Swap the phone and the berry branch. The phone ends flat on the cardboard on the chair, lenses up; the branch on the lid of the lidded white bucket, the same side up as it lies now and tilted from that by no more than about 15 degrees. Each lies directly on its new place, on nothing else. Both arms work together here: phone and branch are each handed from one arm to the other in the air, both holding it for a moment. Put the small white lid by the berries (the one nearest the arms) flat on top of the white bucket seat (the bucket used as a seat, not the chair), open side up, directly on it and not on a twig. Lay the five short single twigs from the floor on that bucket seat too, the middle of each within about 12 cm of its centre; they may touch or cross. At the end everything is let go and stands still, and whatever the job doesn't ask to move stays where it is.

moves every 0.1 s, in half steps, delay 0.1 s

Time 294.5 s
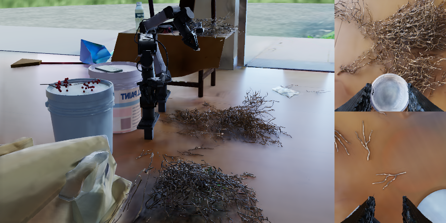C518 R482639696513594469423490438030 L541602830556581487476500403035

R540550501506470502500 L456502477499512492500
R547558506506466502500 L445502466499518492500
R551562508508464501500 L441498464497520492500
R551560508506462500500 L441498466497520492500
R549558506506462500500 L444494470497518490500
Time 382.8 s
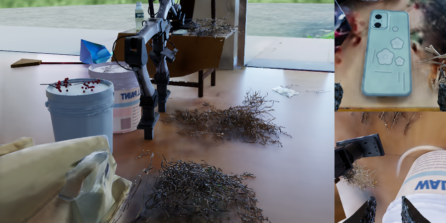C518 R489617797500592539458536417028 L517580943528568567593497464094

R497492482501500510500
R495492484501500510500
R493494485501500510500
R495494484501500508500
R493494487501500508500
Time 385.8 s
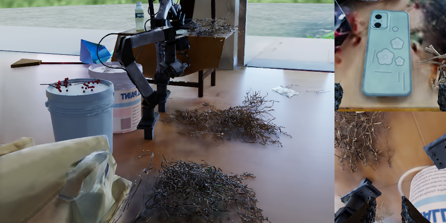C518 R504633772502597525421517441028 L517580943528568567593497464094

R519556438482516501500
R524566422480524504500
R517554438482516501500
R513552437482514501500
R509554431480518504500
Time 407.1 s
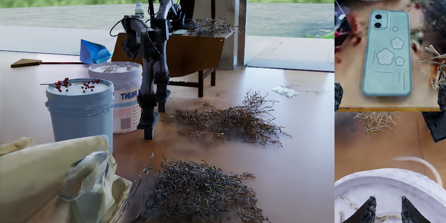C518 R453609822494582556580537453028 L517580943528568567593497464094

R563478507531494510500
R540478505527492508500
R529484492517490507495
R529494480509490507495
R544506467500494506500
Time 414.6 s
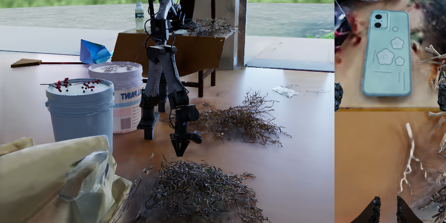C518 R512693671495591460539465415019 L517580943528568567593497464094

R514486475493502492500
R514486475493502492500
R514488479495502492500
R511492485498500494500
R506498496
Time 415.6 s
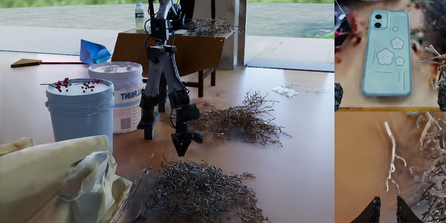C518 R513691667497590457538461416019 L517580943528568567593497464094

hold
hold
hold
R498520480
R499540456
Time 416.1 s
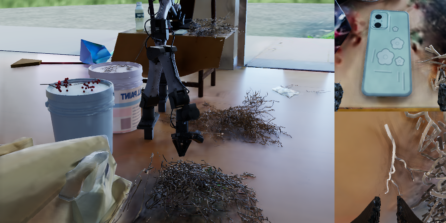C518 R513693667497591458538462416019 L517580943528568567593497464094

R499538458
R504528468
R509518483494496498500
R511518487496496498500
R507520491
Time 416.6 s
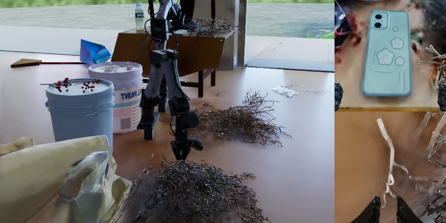C518 R513700663497591458538462415019 L517580943528568567593497464094

R506514496
R506510496
R504508496
R504510498
R502510500
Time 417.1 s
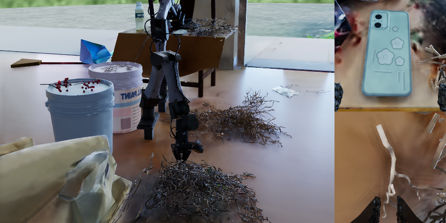C518 R513701662498590457538461416019 L517580943528568567593497464094

R502510500
R502510502
R500510504
R498510504502498502495
R498510506502498502495
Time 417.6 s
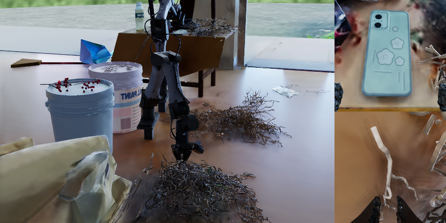C518 R514701661498590456538460416016 L517580943528568567593497464094

R498510506502498502493
R498508506502498502494
R498508506502500502495
R498506506502500502495
R498506506502500500495
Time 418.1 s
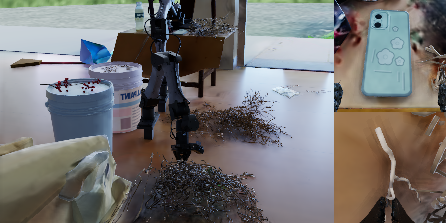C518 R514702661498590456538460416009 L517580943528568567593497464094

R498506506502500500495
R494486521502500502506
R489466535
R482442554
R477416568
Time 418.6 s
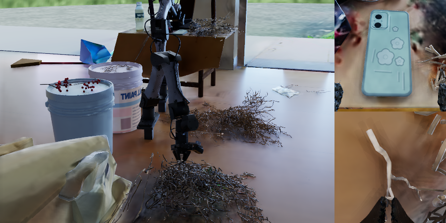C518 R512700664498590457538461416006 L517580943528568567593497464094

R481408566500500500506
R486408557
R487440541
R488468531
R490486523504504504500
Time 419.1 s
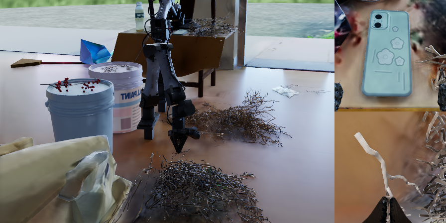C518 R510688672500590456539460417006 L517580943528568567593497464094

R491486519
R497474544506504504500
R503464570510506503500
R506456584510508505500
R497464568508510505500
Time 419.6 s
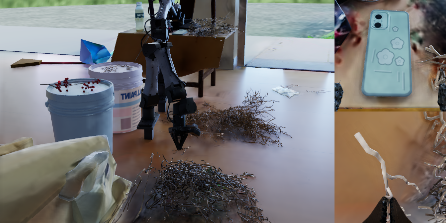C518 R513685679500592461540464416006 L517580943528568567593497464094

R487474561509510507500
R480478556509510509500
R482478554507508510500
R485476545505508508500
R485478537502508506500
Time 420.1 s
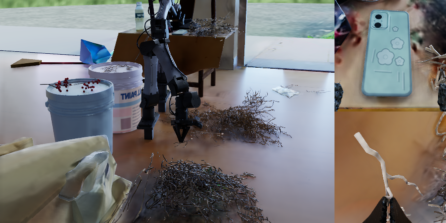C518 R514681689498594466539470413006 L517580943528568567593497464094

R482482531502508506500
R484482527502506506500
R484482525500506506500
R486482525500506506500
R488480523500504504500
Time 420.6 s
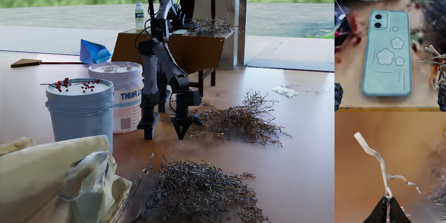C518 R514680693496595469538472412006 L517580943528568567593497464094

R487482517498504504500
R487484511498504504500
R487486509496504504500
R487486507496504504500
R488486505496504504500
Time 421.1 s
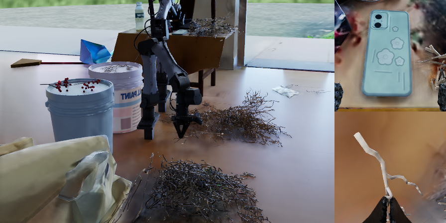C518 R514680695496595470538473411006 L517580943528568567593497464094

R486486505496502504500
R488488503
R490494503
R494500502
hold
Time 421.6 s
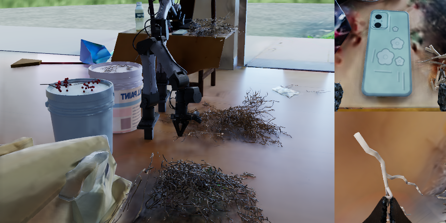C518 R512678695494595468537473411006 L517580943528568567593497464094

hold
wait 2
R504490528504500500500
R508482558508500499500
R508474582512500501500
R501480568512504501500
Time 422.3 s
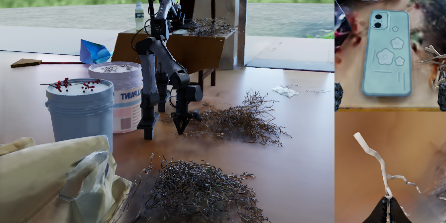C518 R515675702495595469540473412006 L517580943528568567593497464094

R493484571514506503500
R492482577516508503500
R497476591518504501500
R496480575516506499500
R494478575518508501500
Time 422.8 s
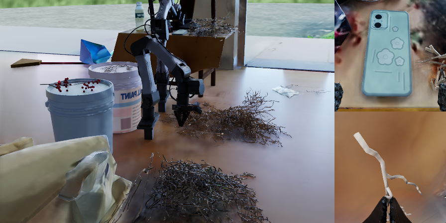C518 R515671715494596474541478411006 L517580943528568567593497464094

R494476581520508500500
R499470594522506498500
R502472574520506496500
R502466574520508496500
R502460578522508498500
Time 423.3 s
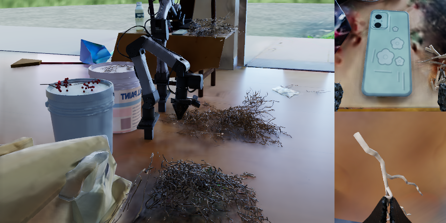C518 R513667730492598482541486410006 L517580943528568567593497464094

R503454592524506498500
R502460572520508498500
R494460573520510500500
R490456579522510502500
R491448591524508500500
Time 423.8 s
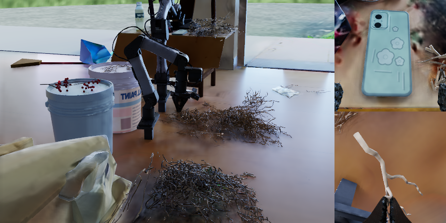C518 R513662742493599488542493409006 L517580943528568567593497464094

R494454573522508500500
R487444587526510504500
R480430608529510506500
R474414630533506508500
R466406635537510511500
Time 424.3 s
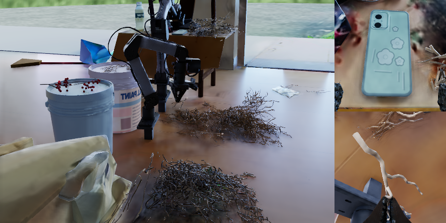C518 R512651760494600499545502411006 L517580943528568567593497464094

R454406632537514515500
R448406630535514517500
R442410631536512519500
R440412631536512521500
R447426616534512521500
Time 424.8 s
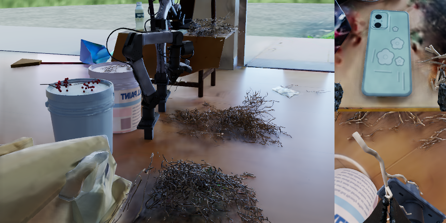C518 R504634784492598518546520414005 L517580943528568567593497464094

R454436604532510520500
R459444593529510518500
R472456574525508514500
R476456580529506510500
R479454592535504505500
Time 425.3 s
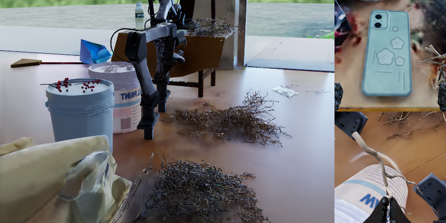C518 R495626798485594530542534416005 L517580943528568567593497464094

R476444608540500503500
R487448595538502501500
R487444597542502501500
R484442602544500501500
R475434612550498500500
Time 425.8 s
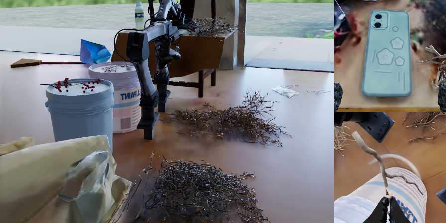C518 R490622809485590541543544421005 L517580943528568567593497464094

R483440594544498501500
R479432594546500502500
R471426594548498502500
R458418602554494502500
R470424585548496502500
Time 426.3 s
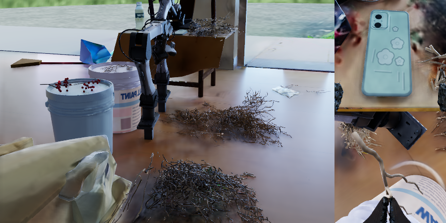C518 R482616822483580557544558431005 L517580943528568567593497464094

R466422579546498504500
R458422577543496507500
R442418583545492509500
R459424571539496507500
R457424565535496507500
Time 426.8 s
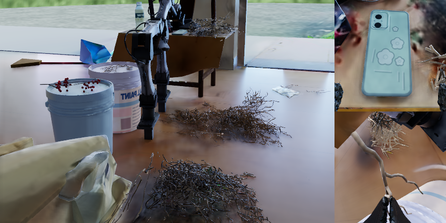C518 R472609831477571567543569441005 L517580943528568567593497464094

R449422564531494510500
R431416567531492512500
R449424562529494510500
R446432554521494510500
R439436547515494509500
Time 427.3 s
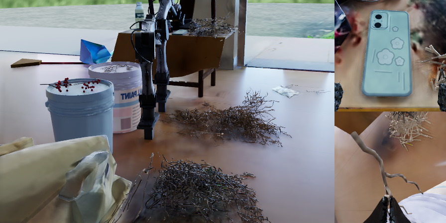C518 R460603835469566568542574447005 L517580943528568567593497464094

R419436544511488511500
R439448537509492509500
R440462525501492508500
R433472513492492505500
R414474507486486505500
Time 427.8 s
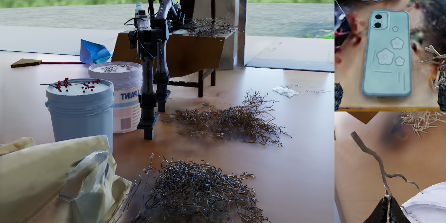C518 R445598838460567563543574448005 L517580943528568567593497464094

R436478507490490505500
R442490498486492503500
R439496489482490499500
R423494484478486498500
R420502476476484496500
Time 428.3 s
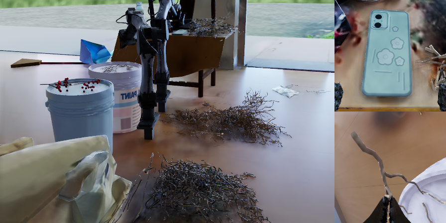C518 R430598834455575549549566443005 L517580943528568567593497464094

R427512465471486492500
R437516463471488492500
R443518458471488488500
R446524452471488486500
R450524454475488486500
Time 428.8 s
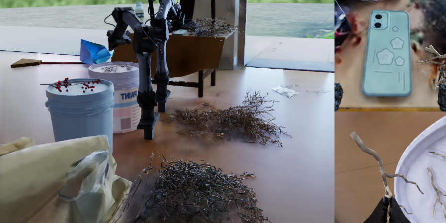C518 R418601825456585530558553438005 L517580943528568567593497464094

R458530453475488484500
R467528458477490484500
R471528464481492485500
R476524470483494487506
R483518483489496491500
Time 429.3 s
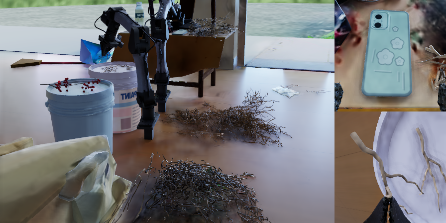C518 R411606814464592513569536437005 L517580943528568567593497464094

R485516493491498493500
R486518497494498494500
R486520497494498494500
R486522497494496494500
R488526499494496494500
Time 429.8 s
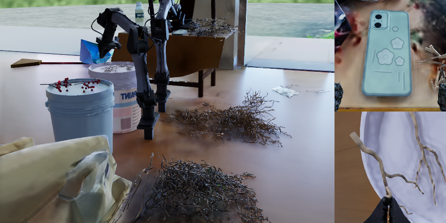C518 R409607811466593510570533437005 L517580943528568567593497464094

R490526501494498494500
R490530503494498494500
R490528505496498496500
R490524507496498496514
R489516509498500498514
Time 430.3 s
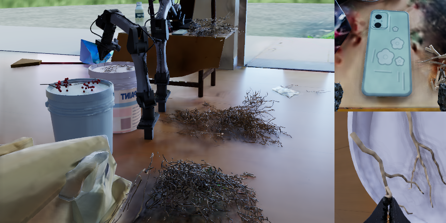C518 R409611810469595506572528436013 L517580943528568567593497464094

R489508511500500500509
R489508511
R489508513
R489508513
R489508511
R489506511
